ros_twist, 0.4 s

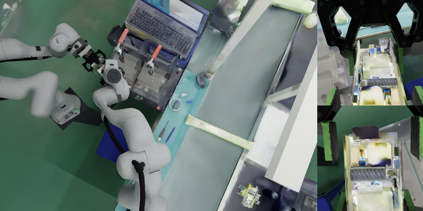R 326 279 197, -1 43 -90, 100 2 0, 61. L 327 328 206, 2 -95 -31, -100 -1 -1, 85. Camera 274 -223 1441, 11 12 -99, 71 -70 0

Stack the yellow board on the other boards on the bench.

right_twist: {linear: {x: 0.000, y: -0.017, z: 0.003}, angular: {x: 0.00, y: 0.00, z: 0.00}}
right_gripper: {position: 0.020}
left_twist: {linear: {x: 0.000, y: 0.013, z: 0.002}, angular: {x: 0.00, y: 0.00, z: 0.00}}
left_gripper: {position: 0.085}
